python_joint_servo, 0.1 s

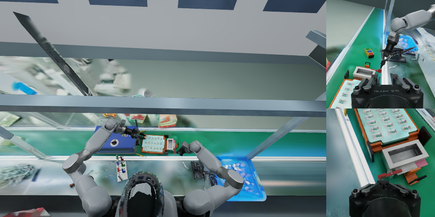R joints -19 34 -42 85 29 -29 -42, 492 -215 50, 20 46 -87, 92 -40 1, 0. L joints 6 -40 34 -74 -48 22 73, 521 79 300, -6 -88 -48, -98 -5 21, 31. Camera -62 -48 1348, 66 -2 -75, 0 -100 3
right.servo_j([-0.335, 0.601, -0.730, 1.488, 0.498, -0.498, -0.735])
right.gripper.move(0.000)
left.servo_j([0.108, -0.698, 0.588, -1.289, -0.839, 0.380, 1.267])
left.gripper.move(0.031)

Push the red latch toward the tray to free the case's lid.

right.servo_j([-0.318, 0.625, -0.758, 1.493, 0.517, -0.520, -0.708])
left.gripper.move(0.032)
